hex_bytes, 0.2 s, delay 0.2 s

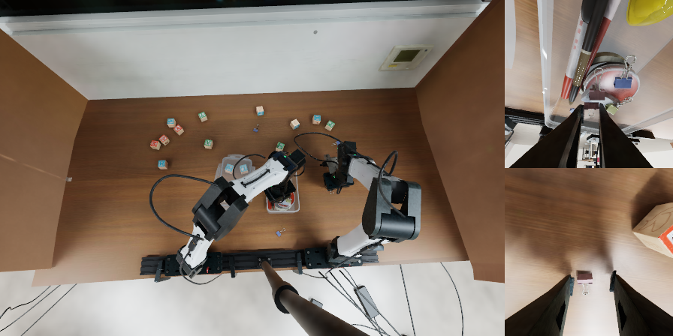R 330 900 274, 3 100 1, 98 -3 19, 46. L 107 850 203, 11 96 -26, 92 1 40, 18. Camera 918, 0 93 36, 100 0 0

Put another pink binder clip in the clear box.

80080080080080080082E8077FD805800800800F57
